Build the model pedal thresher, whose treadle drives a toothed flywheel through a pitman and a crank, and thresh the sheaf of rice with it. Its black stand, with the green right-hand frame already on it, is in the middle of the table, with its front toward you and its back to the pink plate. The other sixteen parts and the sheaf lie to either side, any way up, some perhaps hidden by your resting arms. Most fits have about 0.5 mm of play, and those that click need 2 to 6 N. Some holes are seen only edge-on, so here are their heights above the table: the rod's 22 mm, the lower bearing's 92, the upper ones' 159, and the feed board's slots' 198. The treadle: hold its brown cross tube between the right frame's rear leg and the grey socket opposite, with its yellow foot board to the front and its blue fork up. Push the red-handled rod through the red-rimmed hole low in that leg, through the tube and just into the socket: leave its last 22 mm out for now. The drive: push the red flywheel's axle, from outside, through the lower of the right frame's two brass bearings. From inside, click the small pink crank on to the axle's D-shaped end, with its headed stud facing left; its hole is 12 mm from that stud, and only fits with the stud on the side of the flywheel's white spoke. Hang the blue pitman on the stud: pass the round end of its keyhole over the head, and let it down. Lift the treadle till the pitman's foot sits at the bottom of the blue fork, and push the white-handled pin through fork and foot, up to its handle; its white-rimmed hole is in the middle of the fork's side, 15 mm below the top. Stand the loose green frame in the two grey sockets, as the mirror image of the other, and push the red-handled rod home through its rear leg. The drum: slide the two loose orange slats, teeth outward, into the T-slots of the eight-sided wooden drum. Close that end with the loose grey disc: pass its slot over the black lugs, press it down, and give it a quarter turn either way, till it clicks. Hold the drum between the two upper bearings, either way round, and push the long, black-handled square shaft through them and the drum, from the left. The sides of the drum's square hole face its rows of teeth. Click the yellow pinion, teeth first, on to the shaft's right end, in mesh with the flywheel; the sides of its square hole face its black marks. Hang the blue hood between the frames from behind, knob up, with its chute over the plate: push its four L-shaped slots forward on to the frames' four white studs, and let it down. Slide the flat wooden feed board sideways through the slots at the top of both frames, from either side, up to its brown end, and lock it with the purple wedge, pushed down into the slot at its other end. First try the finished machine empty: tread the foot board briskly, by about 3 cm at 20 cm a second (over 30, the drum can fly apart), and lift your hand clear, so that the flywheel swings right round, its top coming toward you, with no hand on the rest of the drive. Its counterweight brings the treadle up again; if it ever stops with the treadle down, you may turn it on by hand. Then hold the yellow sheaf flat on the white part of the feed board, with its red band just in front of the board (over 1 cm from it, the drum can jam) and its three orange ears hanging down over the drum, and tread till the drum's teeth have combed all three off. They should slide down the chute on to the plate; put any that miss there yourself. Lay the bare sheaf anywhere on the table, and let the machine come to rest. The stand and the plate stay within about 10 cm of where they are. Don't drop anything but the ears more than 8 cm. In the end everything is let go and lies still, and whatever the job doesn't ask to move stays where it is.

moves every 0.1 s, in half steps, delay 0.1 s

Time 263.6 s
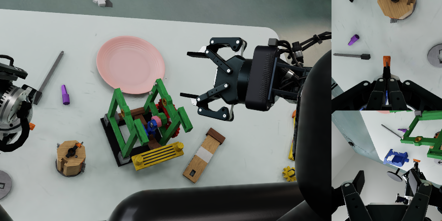C558 R546632343434563541496551414072e646570309 L475684334507595531530468590001e449571288

L534476472503478466499
L533478476503478466499
L533480478503478466499e459516444
L531480478502478468499e463520445
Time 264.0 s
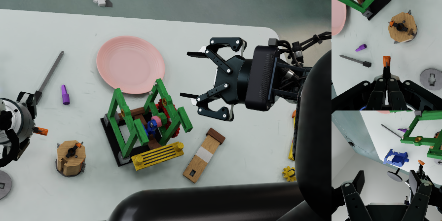C558 R546632343434563541496551414072e646570309 L483680329525590535508462592001e441572277

L527482479502476468499
L525482481502476468499
L518484484502476468499
L516486488502474468499
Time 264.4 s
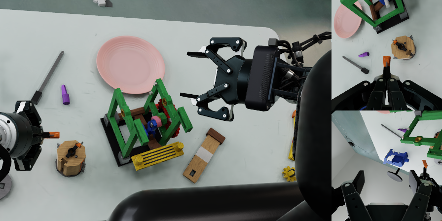C558 R546632343434563541496551414072e646570309 L489676325539582542483461591001e435575268

L510490487500472470499
L506494487500472472499
L500498488500472474499
L496502485498472473499
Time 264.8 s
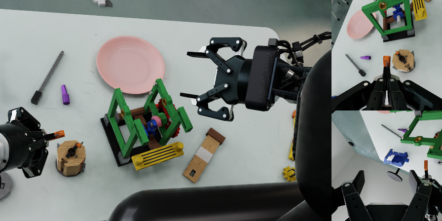C558 R546632343434563541496551414072e646570309 L491674323546572552458467584001e433578262

L492506485498470473499
L488510484497470475499
L491514479497470475499
L493516479497470475499
